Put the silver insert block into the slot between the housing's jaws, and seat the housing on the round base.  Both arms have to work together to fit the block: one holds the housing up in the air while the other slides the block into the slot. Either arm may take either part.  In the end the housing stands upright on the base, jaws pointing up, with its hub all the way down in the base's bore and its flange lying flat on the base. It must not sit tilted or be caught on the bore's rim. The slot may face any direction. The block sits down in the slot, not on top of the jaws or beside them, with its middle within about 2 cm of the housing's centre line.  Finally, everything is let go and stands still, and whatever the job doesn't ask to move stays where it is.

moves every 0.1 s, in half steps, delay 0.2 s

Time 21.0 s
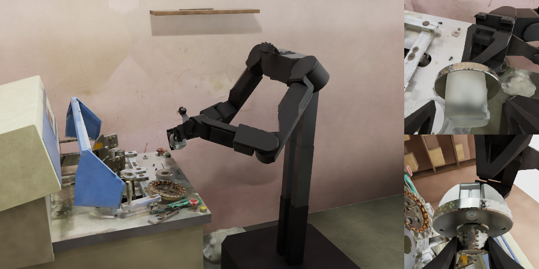C521 R466676688506476403479405522030e520667784 L472669682455559567583498556072e559649610

R493450496489500507490 L496508486528496519509
R495448495488500509490 L493510483528494519506
R495448495488500509490 L494512485529496517508
R495448495488500509490 L495512489529496517506
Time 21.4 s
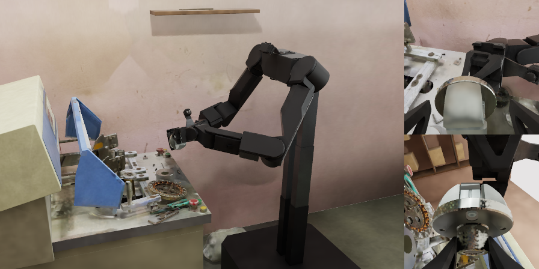C521 R465676688506476403479405522030e520667784 L471667683447533578583501556081e564655611

R495450495488500509490 L492510492530494519509
R495450495488500509490 L494506502532498518506
R495450495489500507490 L494508508530500519508
R495450495489500507490 L490508503530496519506
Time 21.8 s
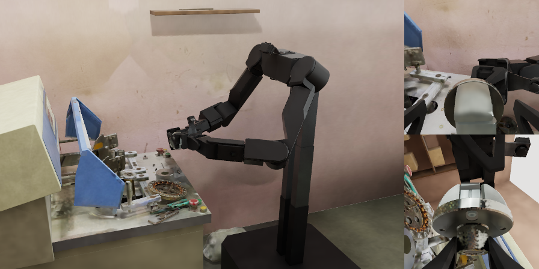C521 R466676689506476403479405522030e520667784 L471666681442505582582502558091e568659613

R495448495488500509490 L488510503526496514507
R495448497488500509490 L489516511519498509500
R495448495488500509490 L485514514509500504500
R495448495488500509490 L488514516
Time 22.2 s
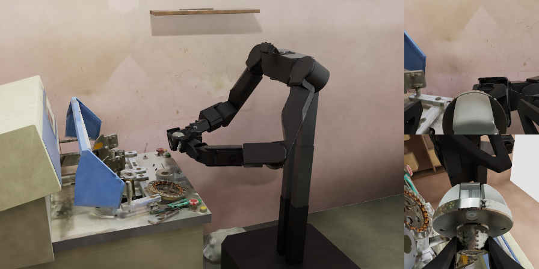C521 R465676688506476403479405522030e520667784 L470665682443480580581502558098e567662618

R495450495488500509490 L489510513e492506517
R495450495488500509490 L487502514
R495450495489500507490 L485498514
R495450495489500507490 L489502511
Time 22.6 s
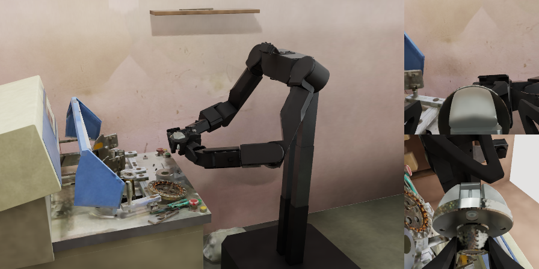C521 R465676689506476403480405522030e520667784 L468668684444479580581501558099e565663621

R495450495488500509490 L491502506
R495448495488500509490 L493498504
R495448495488500509490 L493496504
R495450495490500509490 L495498503
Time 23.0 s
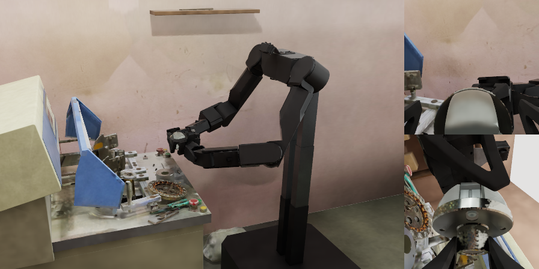C521 R465676689506476403479405522030e520667784 L467668685444478580581500558099e564664623

R495450495488500509490 L497498503
R495450495488500509490
R495450495489500507490
R495452495489500507490
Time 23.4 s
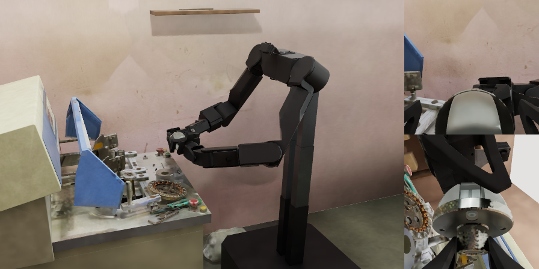C521 R466676689506476403480405522030e520667784 L467668686444478580581501558099e564663623

R495448495488500509490
R495448495488500509490
R495450495488500509490
R495448495488500509490
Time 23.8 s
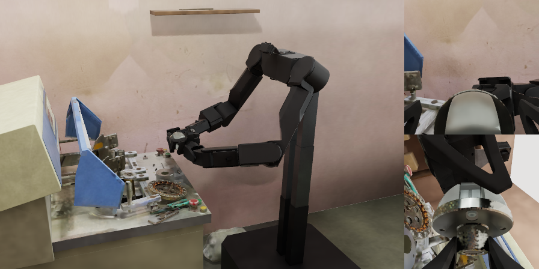C521 R465676688506476403479405522030e520667784 L467668686444478580582501558099e564663623

R495450495489500507490
R495450495489500507490
R495448495488500509490
R495448497488500509490
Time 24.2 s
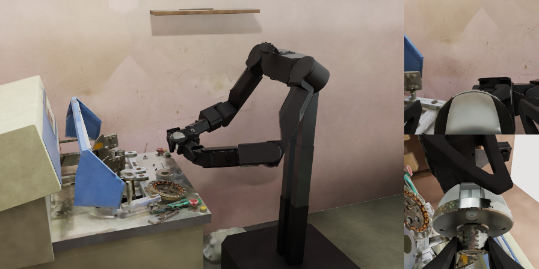C521 R465676688506476403479405522030e520667784 L467668686444478580581501558099e563663623

R495448497488500509490
R495448495488498509490
R495450495488500509490 L500508500501500498500
R493450496488500509490 L502516501505500497500
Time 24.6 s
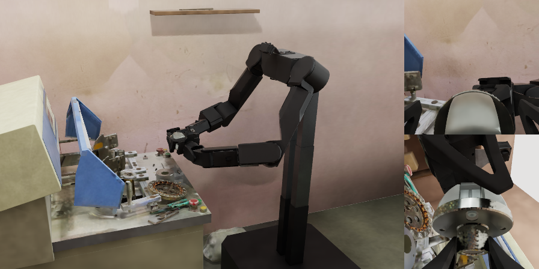C521 R466676688506476403479405522030e520667784 L467668686444478580581501558099e563663623

R493450496489500507490 L504520501505498495500
R493450496489500507490 L505524503504500493500
R493448496488500509490 L507520502505500495500
R493448496488500509490 L509526504505500495500
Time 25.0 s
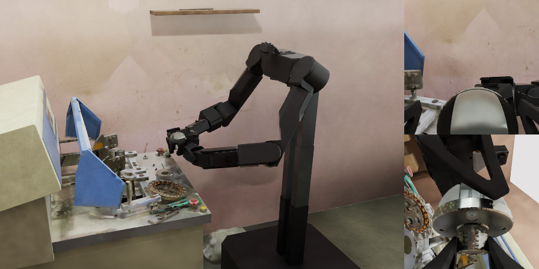C521 R466676689507476403479405522030e520667784 L466669686443477579581499559099e563664624

R493448496488500509490 L512526505505500495500
R493450496490500509490 L510528506504500493500
R492448494489500507490 L510520506
R493450496488500509490 L507514504
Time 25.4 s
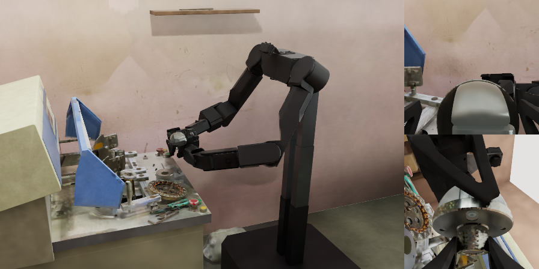C521 R466676689507476403479405522030e520667784 L466672685442476578581496559099e563664624

R493448496488500509490 L507510504
R492448494489500507490 L507510504
R492448494489502507490 L507510504
R493446496488500509490 L507508504
